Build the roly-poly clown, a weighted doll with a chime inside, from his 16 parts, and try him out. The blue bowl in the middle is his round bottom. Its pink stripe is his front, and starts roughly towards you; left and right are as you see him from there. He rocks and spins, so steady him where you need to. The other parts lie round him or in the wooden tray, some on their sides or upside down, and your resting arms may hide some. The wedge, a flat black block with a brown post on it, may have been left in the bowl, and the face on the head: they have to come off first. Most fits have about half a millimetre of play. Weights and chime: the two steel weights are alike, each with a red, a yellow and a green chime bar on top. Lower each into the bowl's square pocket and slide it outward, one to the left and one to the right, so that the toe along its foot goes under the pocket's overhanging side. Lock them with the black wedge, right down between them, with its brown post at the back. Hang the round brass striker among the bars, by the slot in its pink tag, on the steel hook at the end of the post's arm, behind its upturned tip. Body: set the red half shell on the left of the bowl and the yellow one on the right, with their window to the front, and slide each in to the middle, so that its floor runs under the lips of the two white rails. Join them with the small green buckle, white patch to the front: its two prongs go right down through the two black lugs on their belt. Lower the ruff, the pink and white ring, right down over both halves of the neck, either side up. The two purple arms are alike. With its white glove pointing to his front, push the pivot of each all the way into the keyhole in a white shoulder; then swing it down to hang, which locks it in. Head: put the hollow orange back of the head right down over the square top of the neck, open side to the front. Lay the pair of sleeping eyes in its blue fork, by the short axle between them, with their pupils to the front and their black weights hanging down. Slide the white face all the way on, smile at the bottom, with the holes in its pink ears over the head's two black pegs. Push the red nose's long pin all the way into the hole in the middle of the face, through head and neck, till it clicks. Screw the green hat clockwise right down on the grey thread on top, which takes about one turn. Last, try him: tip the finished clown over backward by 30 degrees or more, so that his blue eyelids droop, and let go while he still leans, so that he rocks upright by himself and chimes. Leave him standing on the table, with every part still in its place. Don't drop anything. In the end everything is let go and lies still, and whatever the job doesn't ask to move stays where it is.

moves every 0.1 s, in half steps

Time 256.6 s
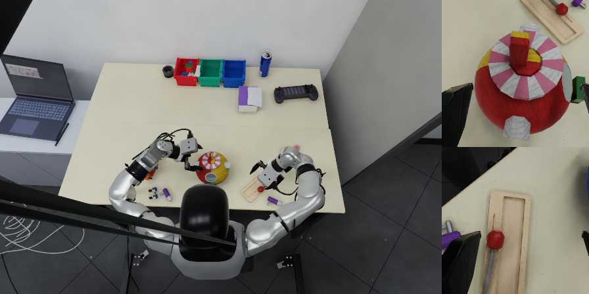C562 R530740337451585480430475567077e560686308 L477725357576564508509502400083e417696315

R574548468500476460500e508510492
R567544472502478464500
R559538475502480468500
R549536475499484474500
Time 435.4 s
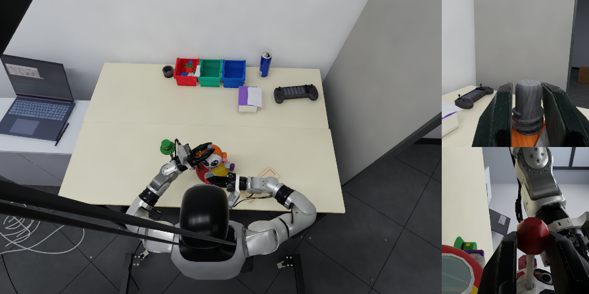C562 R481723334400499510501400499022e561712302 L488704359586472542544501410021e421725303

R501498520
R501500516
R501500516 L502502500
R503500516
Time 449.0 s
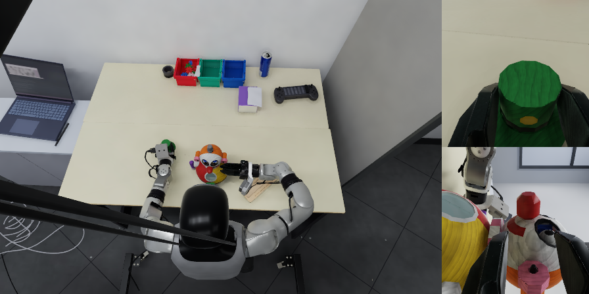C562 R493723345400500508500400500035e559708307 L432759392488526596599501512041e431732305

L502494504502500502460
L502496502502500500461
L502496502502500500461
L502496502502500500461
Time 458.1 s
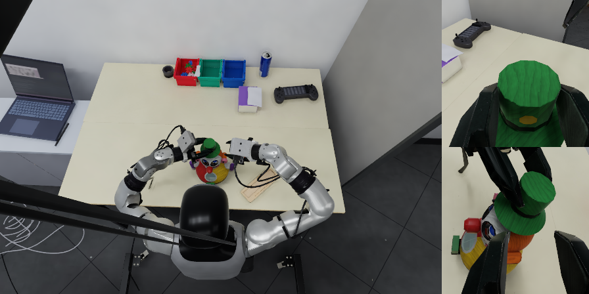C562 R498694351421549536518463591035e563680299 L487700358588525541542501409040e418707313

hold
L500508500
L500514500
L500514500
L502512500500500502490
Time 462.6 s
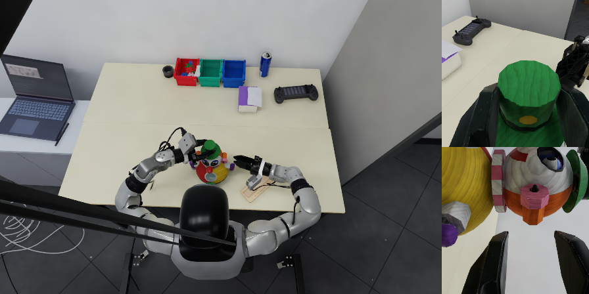C562 R506723354406501534500400501035e563706302 L487703358587525542543501410040e417708312

R500496498
R500498500
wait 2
R486496507
R475494511
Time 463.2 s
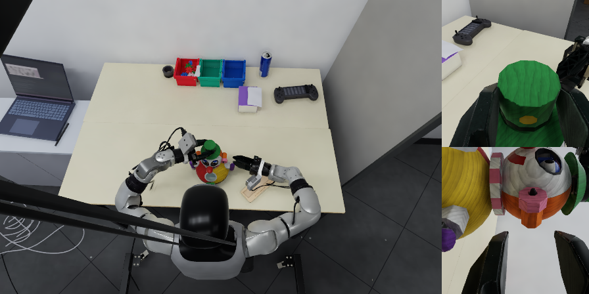C562 R504723354406500534501400502035e563706302 L487703358587525542543501410040e417708312

R473494513502500500500
R474498509
R476502507
R478500507
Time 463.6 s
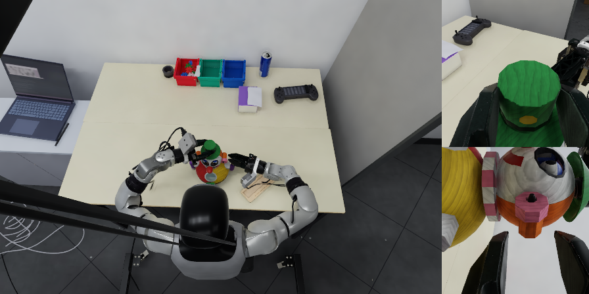C562 R500722356406500534501400501035e561708304 L487703358587525542543501410040e417708312

R484498505
R484500505
R482500505
R480500505
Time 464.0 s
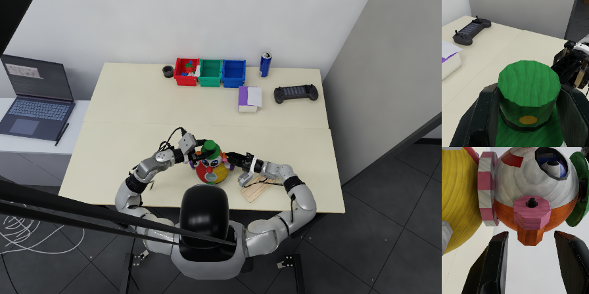C562 R498722357406500534501400501035e560708305 L487703358587525542543501410040e417708312

R484500503
R488500501
R492500500
R494500500
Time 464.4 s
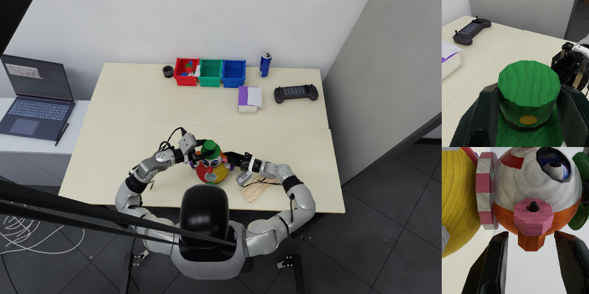C562 R497722358406500534501400501035e560709306 L487703358587525542543501410040e417708312

R496500500
hold
hold
hold
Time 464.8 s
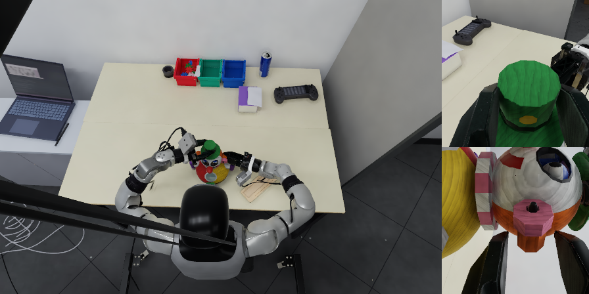C562 R496722358406500534501400501035e560709306 L487703358587525542543501410040e417708312

hold
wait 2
R500502498500502500500
R500500500
hold
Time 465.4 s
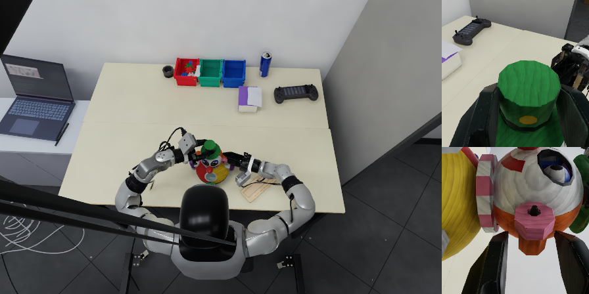C562 R496722358406500534500400501035e560709306 L487704358587525542543501410040e417708312

R502500500500502500466
R502500500500502500466
R500500500500502500481
R500500500500500500481
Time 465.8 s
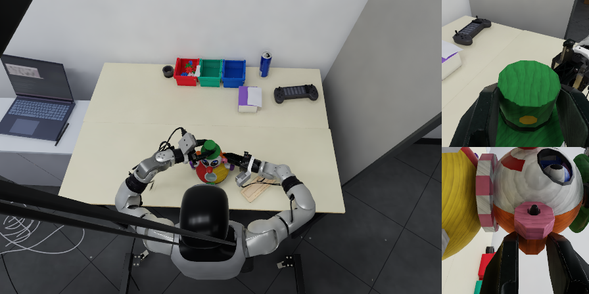C562 R496722358406500535500400501020e560709306 L487703358587525542543501410040e417708312

R500500500500500500481
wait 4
L500500500498512500490
L500500498498524500490
L500502498500534502490
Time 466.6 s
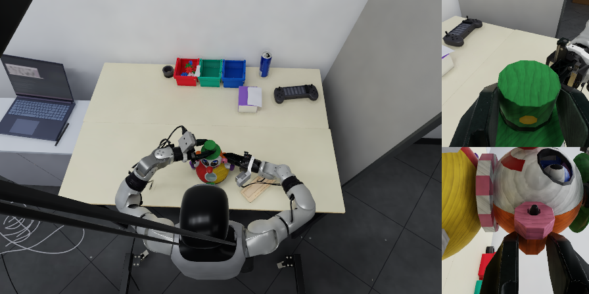C562 R496722358406500535500400501020e560709306 L487704358591526533534500406040e418707313

L500502498502540502490
L500504498502542502490
L500504498502544502490
L500504498502544502490
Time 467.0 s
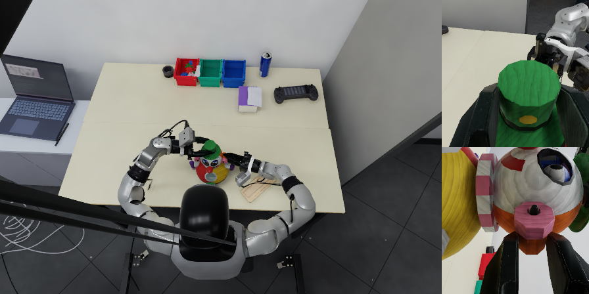C562 R496722358406500535500400501020e560709306 L487704358596526509509500400040e421705317

L498504498502544502490
L498504498502538502490
L498504500502534502490
L498504500502522502490
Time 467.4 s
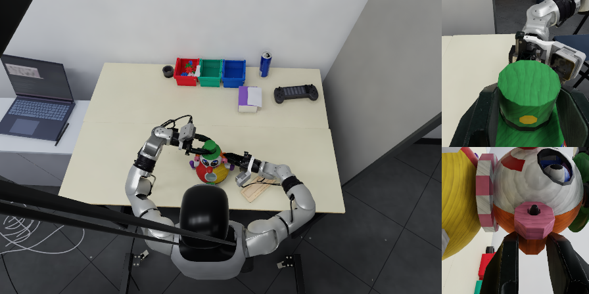C562 R496722358406500535500400501020e560709306 L487704357596526486486499401040e427702322

L498502500504510502490
hold
hold
hold
L500502500502500502518
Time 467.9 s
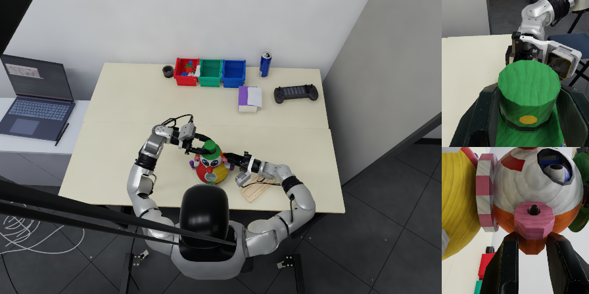C562 R496722358406500535501400501020e560709306 L487704357595526484484499401041e428702323

L500500500500500500518
L502498500500500500515
L504482500506502496500
L506482500505494486500
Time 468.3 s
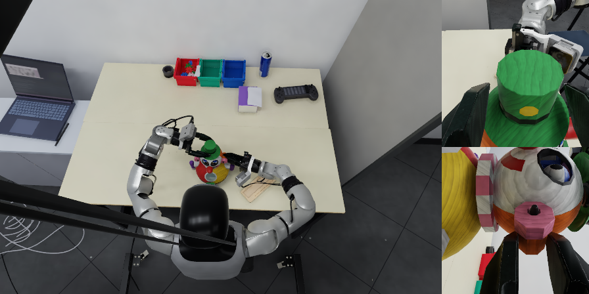C562 R496722358406500535501400501020e560709306 L487706358595527485485498401057e427703322

L506484502505486476500
L506486500504478468500
L506484502504474466500
L506480502504472464500
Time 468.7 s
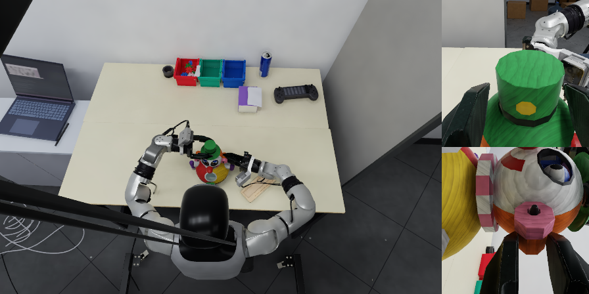C562 R496722358406500535501400501020e560709306 L488706358599511498498499400057e424710317

L504476502506472464500
L500476502506470466500
L500476502508468466500
L500478502509464473500
